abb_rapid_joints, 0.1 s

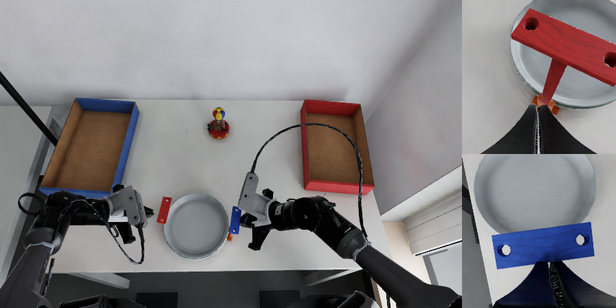R joints 33 79 -47 35 44 -60, 201 -55 132, 10 53 -84, 96 -28 -7, 6. L joints 10 72 -35 -53 62 110, 226 194 110, 23 -59 -77, -93 -36 -1, 5. Camera -3 1 850, 48 -3 -87, 1 -100 3
T_ROB_R: MoveAbsJ [33.0,78.5,-47.1,34.9,44.0,-59.5], vmax, fine, tool0;
T_ROB_R: g_MoveTo 6.1;
T_ROB_L: MoveAbsJ [10.4,72.0,-34.8,-52.8,62.0,110.0], vmax, fine, tool0;
T_ROB_L: g_MoveTo 5.2;

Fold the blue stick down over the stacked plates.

T_ROB_R: MoveAbsJ [38.5,81.9,-52.5,31.2,39.3,-52.5], vmax, fine, tool0;
T_ROB_R: g_MoveTo 6.5;
T_ROB_L: MoveAbsJ [10.0,74.2,-34.4,-55.2,65.6,110.1], vmax, fine, tool0;
